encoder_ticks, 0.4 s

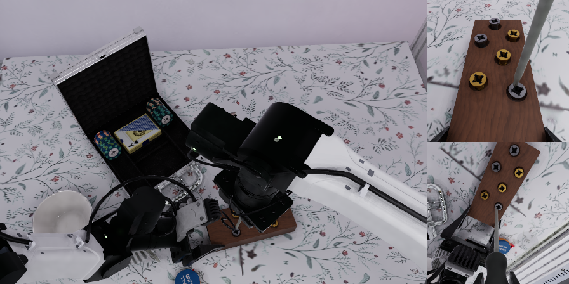R joints 54 119 126 -90 -1 105, 238 -61 205, 6 9 -99, -77 -63 -11, 23. L joints -50 116 49 34 25 15, 258 -8 36, 18 -85 -49, -98 -21 0, 72. Camera 17 -18 811, 50 1 -87, -3 -100 -2
2667,3402,3478,1025,2039,3239,23,1484,3373,2604,2440,2328,2218,72

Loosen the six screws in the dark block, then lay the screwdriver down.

2669,3430,3482,1023,2038,3241,0,1484,3373,2604,2440,2328,2218,31
